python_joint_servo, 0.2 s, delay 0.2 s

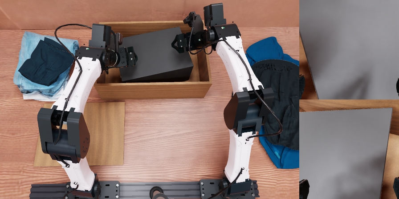R joints 9 131 125 -52 -26 -5, 550 -105 173, 42 50 -76, 41 -85 -33, 91. L joints -9 112 94 -40 17 -15, 481 128 168, 45 -36 -81, -7 -93 37, 91. Camera 22 33 902, 37 0 -93, -2 -100 -1
right.servo_j([0.151, 2.283, 2.180, -0.902, -0.448, -0.080])
right.gripper.move(0.091)
left.servo_j([-0.151, 1.962, 1.643, -0.705, 0.302, -0.257])
left.gripper.move(0.091)

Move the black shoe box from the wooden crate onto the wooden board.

right.servo_j([0.168, 2.324, 2.124, -0.853, -0.432, -0.053])
left.servo_j([-0.152, 2.018, 1.595, -0.638, 0.298, -0.256])
